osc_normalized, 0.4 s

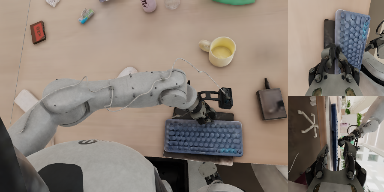R 62 -227 33, 85 52 -12, 14 0 99, 50. L 228 -250 31, -30 -47 -83, -94 -1 34, 0. Camera 137 -201 859, 21 24 -95, 4 -97 -24

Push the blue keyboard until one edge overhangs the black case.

[-0.010, 0.006, -0.004, 0.000, 0.000, 0.002, 0.17, 0.070, 0.006, 0.004, 0.008, -0.047, 0.032, 1.00]
